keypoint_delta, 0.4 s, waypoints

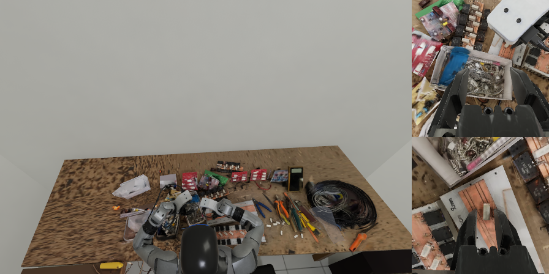R 22 1092 408, -33 94 9, 27 1 96, 22. L -96 979 410, 64 67 37, 52 -2 -85, 54. Camera 1134, -1 74 68, 100 2 0

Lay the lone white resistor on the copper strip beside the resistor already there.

R526470502508502493509502502 L500500500502500496497500504
